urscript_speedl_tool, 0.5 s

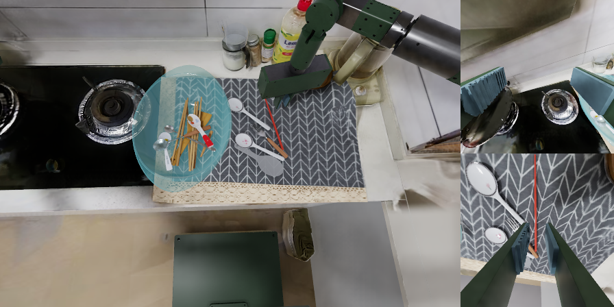R 164 575 328, 1 100 -1, 97 -1 25, 20. L -366 263 220, -5 36 93, 95 31 -7, 86. Camera 682, 3 96 29, 100 -3 0

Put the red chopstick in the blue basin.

speedl(in_tool([-0.010, -0.010, 0.146, 0.00, 0.00, 0.00]), a=5) # right
rq_move(197) # right
speedl(in_tool([0.000, 0.000, 0.000, 0.00, 0.00, 0.00]), a=5) # left
rq_move(0) # left
